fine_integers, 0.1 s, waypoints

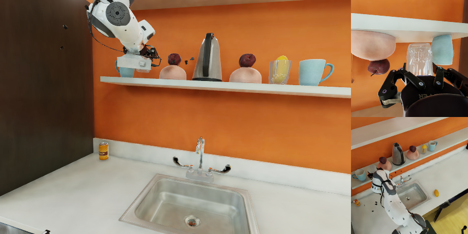R 712 40 717, 96 21 -21, -21 98 3, 79. Camera -90 -349 576, 95 25 -16, 27 -96 5
71171,4012,71664,-1699,17736,1791,7856

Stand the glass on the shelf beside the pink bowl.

72623,3136,71464,-1480,17864,1400,3829
